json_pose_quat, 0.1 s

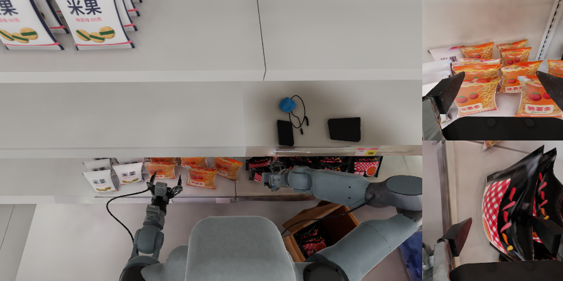R 448 -227 82, 36 23 -90, 92 4 38, 86. L 416 222 232, 95 -13 -30, -14 -99 -3, 101. Camera 22 37 1323, 45 0 -89, -1 -100 -1
{"right": {"position": [0.448, -0.227, 0.082], "rotation": [0.058, 0.659, 0.720, 0.211], "gripper": 0.086}, "left": {"position": [0.416, 0.222, 0.232], "rotation": [0.029, 0.803, -0.066, 0.592], "gripper": 0.101}}

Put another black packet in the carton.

{"right": {"position": [0.444, -0.228, 0.067], "rotation": [0.047, 0.663, 0.721, 0.198], "gripper": 0.087}}
